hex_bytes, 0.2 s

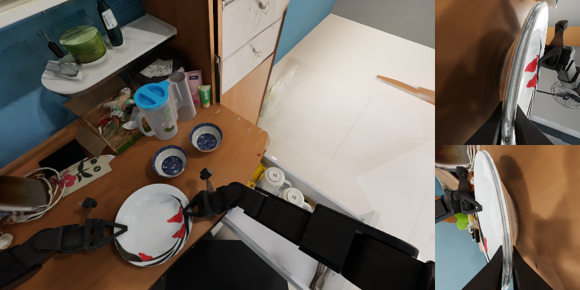R -102 606 120, -89 41 -20, 38 91 15, 9. L -288 611 71, 88 42 23, 41 -91 10, 12. Base. Camera 646, -1 86 50, 100 2 0

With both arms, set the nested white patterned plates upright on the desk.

806800800800800800FFF7FF805804800800800FFF800800800
